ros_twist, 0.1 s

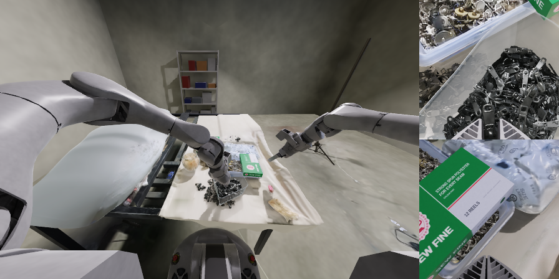R 453 -350 145, 39 29 -87, 59 -81 -1, 0. L 328 -52 75, 32 -21 -92, -57 -82 -1, 13. Base. Camera -119 25 621, 87 0 -50, 0 -100 0

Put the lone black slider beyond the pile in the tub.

right_twist: {linear: {x: 0.000, y: 0.000, z: 0.000}, angular: {x: 0.00, y: 0.00, z: 0.00}}
right_gripper: {position: 0.000}
left_twist: {linear: {x: -0.010, y: -0.005, z: -0.036}, angular: {x: 0.00, y: 0.03, z: 0.01}}
left_gripper: {position: 0.000}
cmd_vel: {linear: {x: 0.000, y: 0.000}, angular: {z: 0.00}}
